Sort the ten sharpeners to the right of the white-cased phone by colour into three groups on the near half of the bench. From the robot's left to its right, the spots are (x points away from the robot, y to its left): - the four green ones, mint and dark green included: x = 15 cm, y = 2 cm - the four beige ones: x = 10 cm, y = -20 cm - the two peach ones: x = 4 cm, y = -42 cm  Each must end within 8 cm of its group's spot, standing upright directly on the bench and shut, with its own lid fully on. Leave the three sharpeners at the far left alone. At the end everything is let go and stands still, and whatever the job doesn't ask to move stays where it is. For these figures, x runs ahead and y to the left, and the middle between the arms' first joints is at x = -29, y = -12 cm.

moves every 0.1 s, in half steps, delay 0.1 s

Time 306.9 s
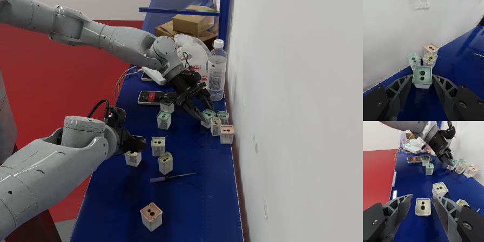C538 R466645408523561576596500471047e416591291 L521657448560561449435500424039e406597494

L498502502500500500490
L498502502500500500490
L498502502500500500490
L500488502
L500474502
L502444500
L502424498
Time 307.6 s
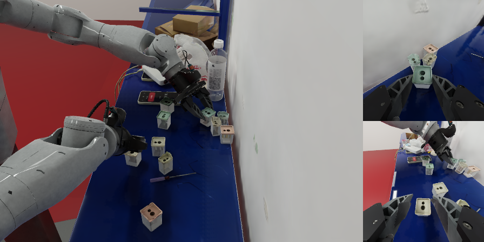C538 R466645408523561576596500471047e416591291 L521654448560562449435500424037e405597495

L504432499
L504450499
L502476500
L502488500
hold
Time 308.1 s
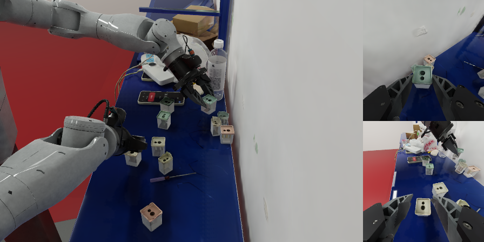C538 R466645408523561576596500471047e416591291 L521643448560561449435500424037e403594498

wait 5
L474500500500498500490
L445500499
L398504499500496502490
L366504497500492502490
L355506495500494500490
